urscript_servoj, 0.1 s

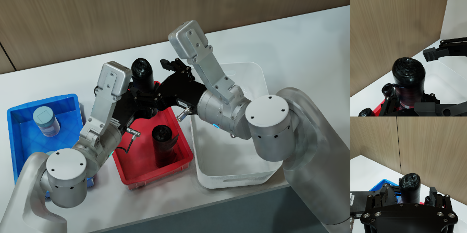R joints 53 19 -32 -92 53 61 -8, 614 -5 389, 72 55 -42, 60 -80 0, 71. L joints -46 18 37 -85 -42 41 -3, 643 9 323, 75 -58 -31, -61 -79 0, 33. Camera 193 42 1055, 45 -9 -89, -20 -98 0
servoj([0.9322, 0.3342, -0.5577, -1.6019, 0.9181, 1.0722, -0.1333]) # right
rq_move(0) # right
servoj([-0.8055, 0.3208, 0.6452, -1.4892, -0.7388, 0.7114, -0.0570]) # left
rq_move(135) # left

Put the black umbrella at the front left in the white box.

servoj([0.9699, 0.3419, -0.6128, -1.5488, 0.9372, 1.0275, -0.1396]) # right
rq_move(204) # left
